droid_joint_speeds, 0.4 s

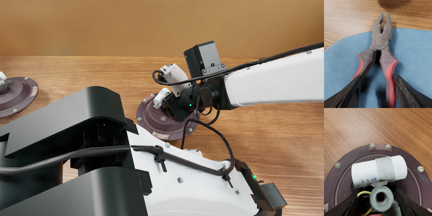R joints 25 109 64 -3 -15 -17, 415 -2 87, 47 52 -72, 75 -66 1, 39. L joints -72 121 73 -56 -39 -89, 197 -20 36, 53 36 -76, 29 -93 -23, 46. Camera 1 -1 531, 67 3 -74, 3 -100 -1

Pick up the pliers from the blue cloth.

[0.00, 0.00, 0.00, 0.00, 0.00, 0.00, 0.67, -0.01, -0.72, -1.08, 1.06, -0.07, 0.70, 0.49]
